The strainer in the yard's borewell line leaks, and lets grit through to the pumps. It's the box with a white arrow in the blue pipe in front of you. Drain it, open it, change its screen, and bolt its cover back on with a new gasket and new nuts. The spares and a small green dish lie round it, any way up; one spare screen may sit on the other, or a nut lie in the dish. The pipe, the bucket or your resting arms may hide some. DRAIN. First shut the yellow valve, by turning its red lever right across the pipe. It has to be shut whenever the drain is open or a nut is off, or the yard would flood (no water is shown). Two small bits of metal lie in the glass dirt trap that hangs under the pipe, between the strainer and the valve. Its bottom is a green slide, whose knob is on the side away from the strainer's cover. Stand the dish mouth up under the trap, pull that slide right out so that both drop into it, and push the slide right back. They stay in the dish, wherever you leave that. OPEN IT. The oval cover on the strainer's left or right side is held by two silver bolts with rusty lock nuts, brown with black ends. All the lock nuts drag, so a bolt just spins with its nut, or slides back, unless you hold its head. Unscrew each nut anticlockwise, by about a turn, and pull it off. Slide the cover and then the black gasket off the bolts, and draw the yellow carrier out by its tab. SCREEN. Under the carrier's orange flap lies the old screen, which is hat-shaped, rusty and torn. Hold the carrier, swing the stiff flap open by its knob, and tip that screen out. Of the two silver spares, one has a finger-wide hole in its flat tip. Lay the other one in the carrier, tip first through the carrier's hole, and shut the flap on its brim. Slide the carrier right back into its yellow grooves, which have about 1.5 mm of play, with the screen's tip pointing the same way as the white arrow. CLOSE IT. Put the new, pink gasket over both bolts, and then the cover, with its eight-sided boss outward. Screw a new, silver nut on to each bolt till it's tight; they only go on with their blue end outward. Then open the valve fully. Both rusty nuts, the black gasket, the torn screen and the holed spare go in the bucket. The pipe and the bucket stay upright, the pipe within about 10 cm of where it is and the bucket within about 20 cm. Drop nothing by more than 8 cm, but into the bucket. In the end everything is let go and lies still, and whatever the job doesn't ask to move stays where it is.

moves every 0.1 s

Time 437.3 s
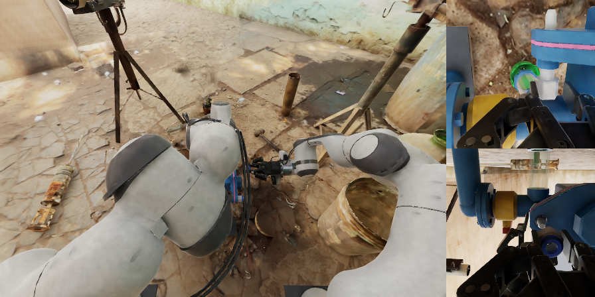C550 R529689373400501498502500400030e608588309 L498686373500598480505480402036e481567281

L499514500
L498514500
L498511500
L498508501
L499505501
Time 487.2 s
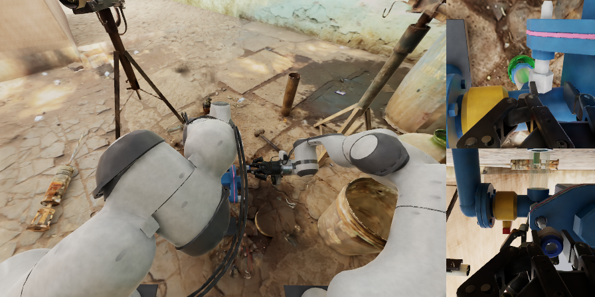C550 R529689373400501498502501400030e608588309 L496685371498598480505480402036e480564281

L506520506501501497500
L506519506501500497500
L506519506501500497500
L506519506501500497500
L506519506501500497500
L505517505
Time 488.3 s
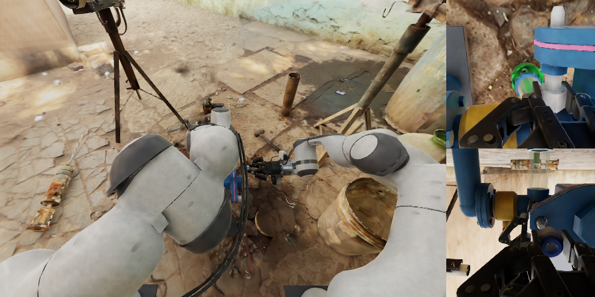C550 R529689373400501498502501400030e608588309 L497692372500598480503480402030e481568282

L500500499500500500471
L500498499500501502471
L499497499499502505490
L499497499499502505490
L499497499499501505490
L502497499500501504490
L505497499500500504490
L508497499500500504490
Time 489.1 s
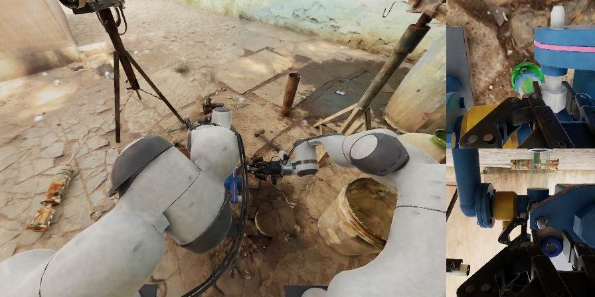C550 R529689373400501498502501400030e608588309 L498692372498598480502480402030e481569282

L511497499500500504490
L510497499500500504490
L510497499500499503490
L512497499500499503490
L512497499500499503490
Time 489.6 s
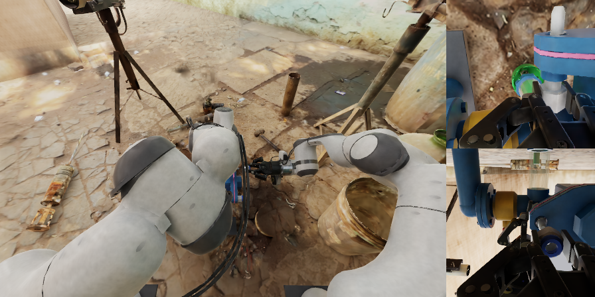C550 R529689373400501498502501400030e608588309 L499692372497598480501480402030e481569282

L512497499500499503490
L512497499500498503490
L512497499
L511497499
L510497499
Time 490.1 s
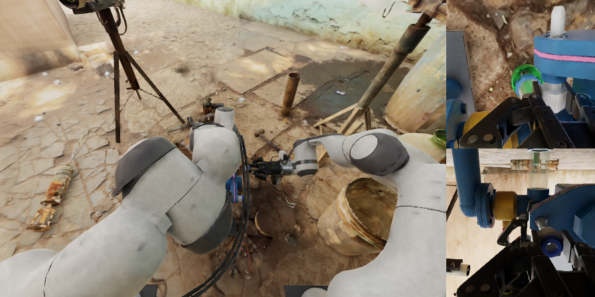C550 R529689373400501498502501400030e608588309 L499692372497598479502480402030e482570283

L510497499
L509497499
L509497499
L509497499
L509497499
L509497499
L508497499
L508497499
L508497499
L508497499
L508497499
L508497499
L511497499
L514497499501499503490
L516498499501499504490
L516498499501499503490
L514498499501499503490
L510498499500499503490
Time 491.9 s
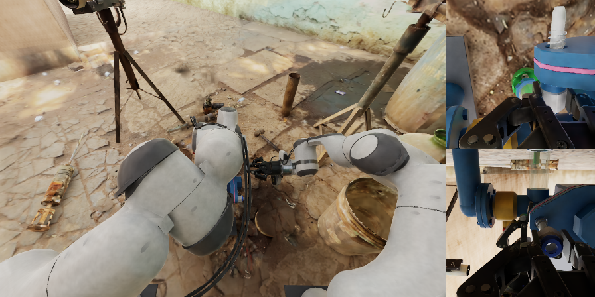C550 R529689373400501498502501400030e608588309 L502692372496598480501480402029e482571282

L508498499500498503490
L508498499500498503490
L508498499
L508498499
L508498499
L508498499
L508498499
L508498499
L508498499
L508498499
R496501501 L508498499
R492501501 L508498499
R488501502 L507498499
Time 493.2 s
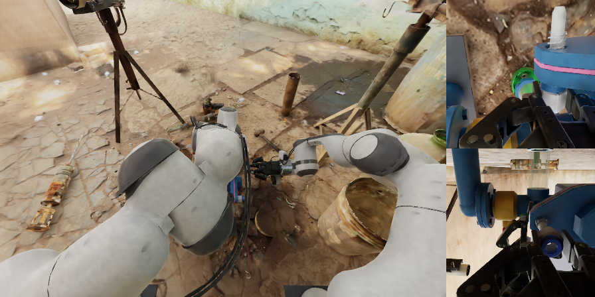C550 R529689373400501497503501400030e608588309 L502692372496598480502480402029e482571282

R485502502 L505499499
R487503502e501506500 L505499499
R490503501e502506500 L505499499
R491503500 L505499499
R492502500 L505499499
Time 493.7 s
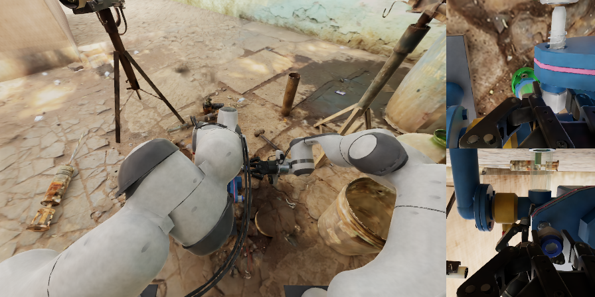C550 R525689373400501497503501400030e607589309 L502692372496598480502480402029e482571282

R492501500 L505499499
R490501499 L505499499
R487501499e507507497 L505499499
R485501498e508507497 L505499499
R484500498 L505499499
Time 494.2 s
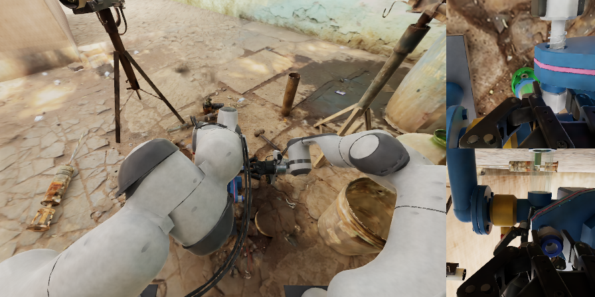C550 R521689373400502496504502400030e607590309 L502692372496598480502480402029e482571282

R485499500 L505499499
R486499499 L505499499
R488499499 L505499499
R488500499e508507497 L505499499
R485500499e509508497 L505499499
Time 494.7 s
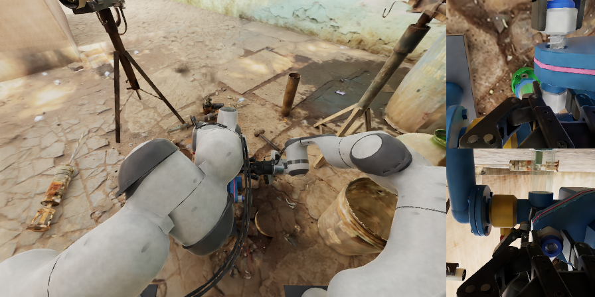C550 R519689373400502497503502400030e608590309 L502692372496598480502480402029e482571282

R484500499 L505499499
R484500499476501501490 L505499499
R484500499454500500490 L505499499
R484499499438500499490 L505499499
R485500500431500498490 L505499499
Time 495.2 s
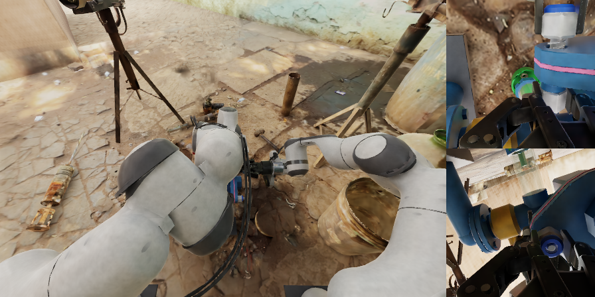C550 R518689373400501496503460408030e609591309 L502692372496598479502480402029e482571282

R487500500428500498490 L506499499
R488501501426500497490 L506499499
R488501501426499497490 L506499499
R488501501426499497490 L506499499
R489501501425499497490 L506499499
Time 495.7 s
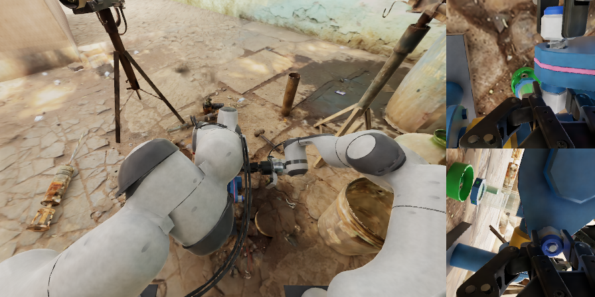C550 R518689372400500495501405469030e606590310 L502692372496598479503480402029e482571282

R489502502425499496490 L506499499
R489502502425499496490 L505499499
R490502502425499496490 L505499499
R490503502425500496490 L505499499
R490503502425500496490 L505499499
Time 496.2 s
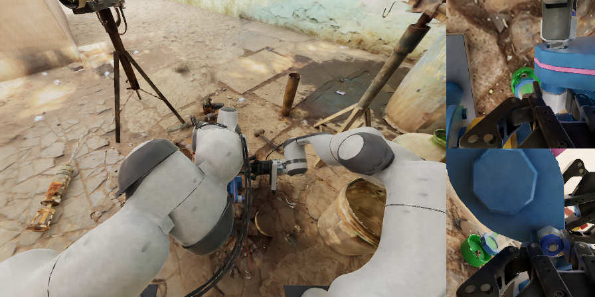C550 R517688372400499494497426567030e601589311 L502692372496598479503480402029e482571282

R490503501424500496490 L505499499
R491503501424500496490 L505499499
R491504501424499496490 L505499499
R491504501424499496490 L505499499
R491504500424499496490 L505499499
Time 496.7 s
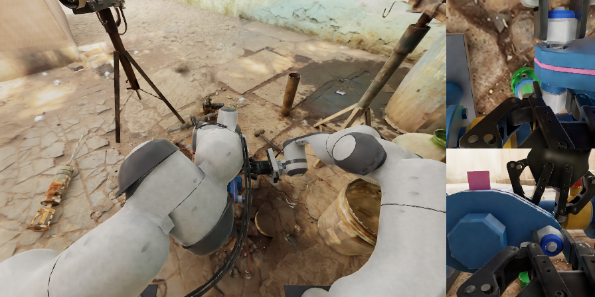C550 R517688373400497495495502600030e599589312 L502692372496598479503480402029e482571282

R492504500424499496490 L505499499
R492504500425499496490 L505499499
R492504499425499496490 L505499499
R493504499424499496490 L505499499
R493503498424500496490 L505499499
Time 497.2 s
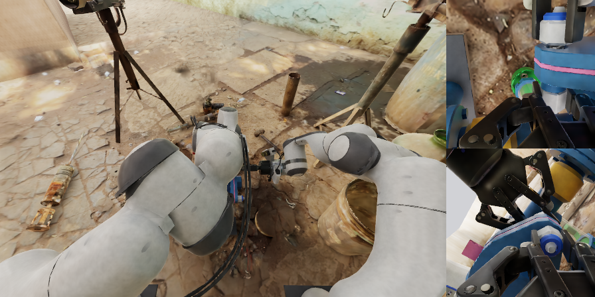C550 R517688373400498496496583556030e596588313 L502692372496598479503480402029e482571282

R493503498424500496490 L505499499
R494503498425500496490 L505499499
R494502498425500496490 L505499499
R494502498425500496490 L505499499
R495501498447501497490 L505499499
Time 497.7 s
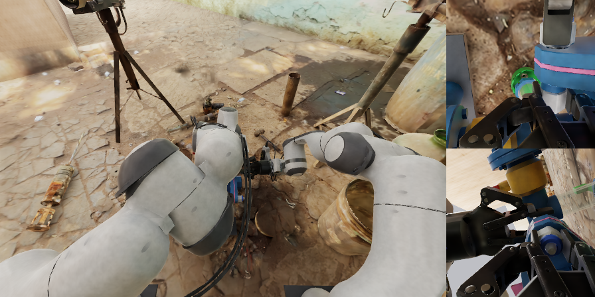C550 R516689373400499497500593464030e594587313 L502692372496598479503480402029e482571282

R495501498469501498490 L505499499
R495501498484501499490 L505499499
R495501498492501499490 L505499499
R495500498495501499490 L505499499
R495500498496501499490 L505499499
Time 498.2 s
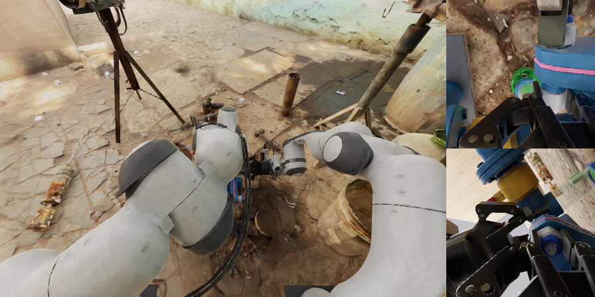C550 R516689373400499497501581441030e593587314 L502692372496598479503480402029e482571282

R495500498 L505499499
R495500498 L505499499
R495500498 L505499499
R495500498 L505499499
R495500498 L505499499
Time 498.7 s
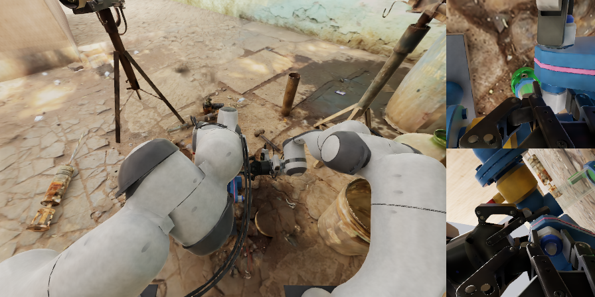C550 R516689373400500498501580439030e591586314 L502692372496598479503480402029e482571282

R495500498 L505499499
R495500498 L505499499
R498500499 L505499499
R500501500500501500490 L505499499
L505499499
L505499499
R500501500500501500516 L505499499
R500501500500501500516 L505499499
R500501500500501500516 L505499499
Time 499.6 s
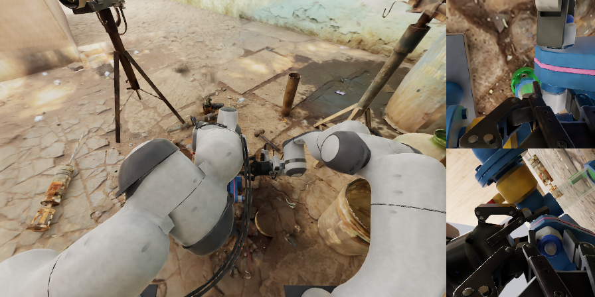C550 R516689373400500498501579439042e591586314 L502692372496598479503480402029e482571282

R501500501501501500509 L505499499
R503500502 L505499499
R504499503 L505499499
R504498502 L505499499
R504498502 L505499499
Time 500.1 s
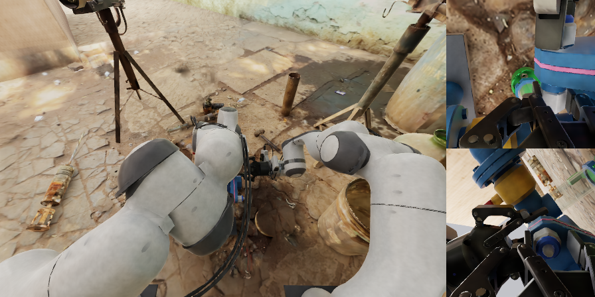C550 R515690373400500499501579439046e591586314 L502692372496598479503480402029e482571282

R504498502 L505499499
R502498501 L505499499
R501498500 L505499499
R498498498500499500500 L505499499
R497497497501498501500 L505499499
R497498497 L505499499
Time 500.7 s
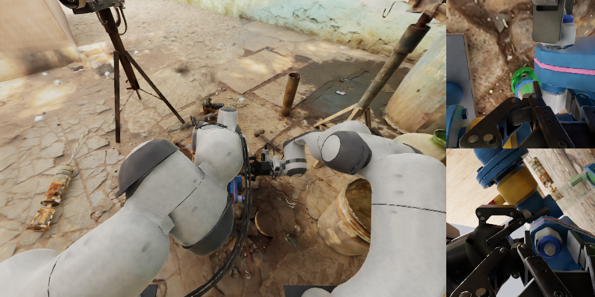C550 R516689374400500500500580440046e591586314 L502692372496598479503480402029e482571282

R497498496 L505499499
R498499496522498501500 L505499499
R498499496545498502500 L505499499
R499499496561498502500 L505499499
R499499496569498502500 L505499499
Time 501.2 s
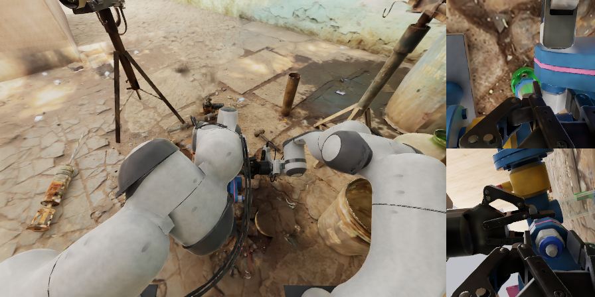C550 R516688374400499500500598480046e592586313 L502692372496598479503480402029e482571282

R500500495572498502500 L505499499
R500502495573498502500 L505499499
R500504495574498502500 L505499499
R500505495574498502500 L505499499
R499505495574498503500 L505499499
